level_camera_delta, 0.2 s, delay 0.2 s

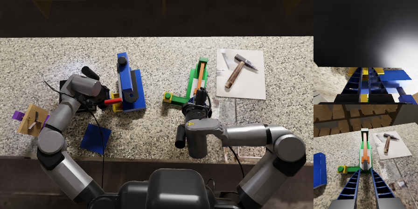R 144 900 282, 15 69 71, 98 1 -21, 32. L -292 1043 324, 12 99 4, -17 -2 99, 14. Camera 1083, -4 96 28, 100 4 0

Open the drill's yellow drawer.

R500500500500500500501 L487500499500500500486
